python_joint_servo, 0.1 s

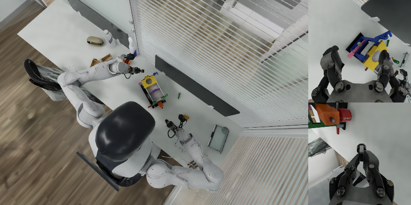R joints 16 -32 -59 -113 47 -5 11, 295 -136 80, 13 69 -71, 3 -72 -69, 8. L joints 56 -15 -52 -111 -31 40 -28, 459 325 210, 54 -23 -81, 37 -80 48, 91. Camera 139 -96 1312, 17 13 -98, 63 -77 1
right.servo_j([0.287, -0.555, -1.029, -1.968, 0.827, -0.079, 0.188])
right.gripper.move(0.008)
left.servo_j([0.971, -0.260, -0.910, -1.931, -0.544, 0.693, -0.495])
left.gripper.move(0.091)

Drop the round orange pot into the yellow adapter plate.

right.servo_j([0.173, -0.569, -0.983, -1.810, 0.720, -0.327, 0.210])
right.gripper.move(0.000)
left.servo_j([1.173, -0.212, -1.052, -1.946, -0.942, 0.736, -0.129])
left.gripper.move(0.092)
